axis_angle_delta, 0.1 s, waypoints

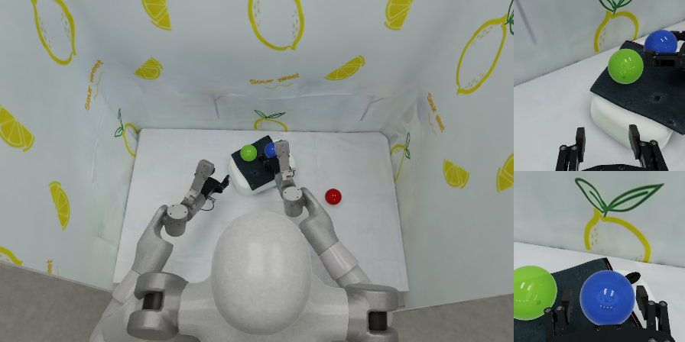R 552 -15 108, 88 26 -40, 28 -96 0, 69. L 441 167 134, 79 -36 -50, -41 -91 0, 49. Camera -43 8 1288, 40 2 -92, 5 -100 -1

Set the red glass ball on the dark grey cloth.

right position: -2.5 -1.1 2.3; rotation: 0.17 -0.25 0.95 0.1; gripper: 7.1
left position: 0.1 0.0 0.0; rotation: 0.56 0.17 -0.81 0.4; gripper: 4.9
